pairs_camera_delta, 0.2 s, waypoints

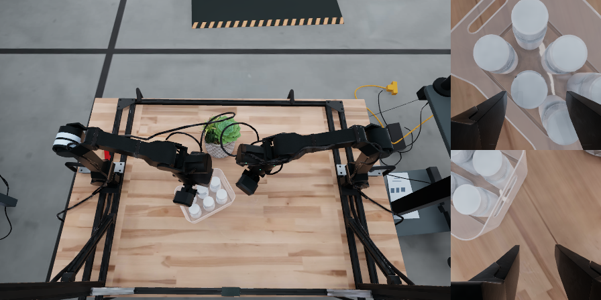R 82 88 967, -34 38 86, 51 -69 51, 27. L -93 126 971, 31 48 82, -27 87 -41, 47. Camera 1046, 1 -42 -91

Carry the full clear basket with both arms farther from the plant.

R: position x=-8 y=+1 z=+1 rotation rx=-0.7 ry=+2.7 rz=+3.2 grip=-1 | L: position x=-6 y=-1 z=-13 rotation rx=-0.7 ry=+5.1 rz=+4.5 grip=-1
